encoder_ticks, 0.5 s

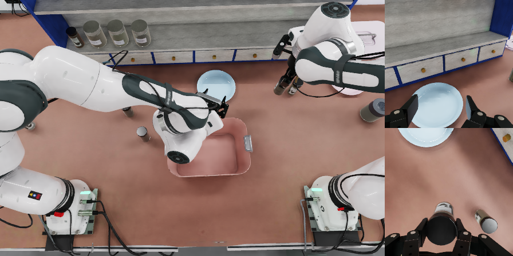R joints 34 -12 -10 -142 -2 131 -31, 413 -340 215, 1 2 -100, 83 -56 -1, 45. L joints -17 30 -55 -125 122 121 -131, 364 -65 200, 82 -39 -41, -43 -90 -1, 72. Camera -88 27 1045, 35 0 -94, -1 -100 -1
2434,1908,1934,429,2026,3542,1696,45,1857,2393,1425,627,3439,3419,558,72

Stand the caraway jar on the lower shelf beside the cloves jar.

2494,1967,1945,501,2023,3524,1470,6,1838,2434,1431,668,3431,3430,589,72
